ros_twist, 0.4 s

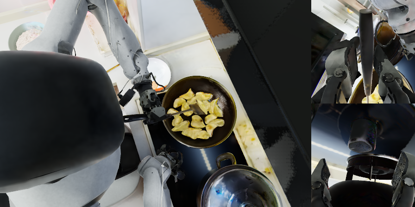R 294 -113 67, 39 11 -91, -57 81 -15, 94. L 265 24 298, 2 -99 11, -57 -10 -82, 17. Camera 217 -107 1026, 9 26 -96, 95 -32 0

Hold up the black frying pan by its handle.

right_twist: {linear: {x: 0.000, y: 0.000, z: 0.000}, angular: {x: 0.00, y: 0.00, z: 0.00}}
right_gripper: {position: 0.095}
left_twist: {linear: {x: 0.019, y: 0.106, z: 0.096}, angular: {x: -0.22, y: 0.18, z: -0.21}}
left_gripper: {position: 0.000}
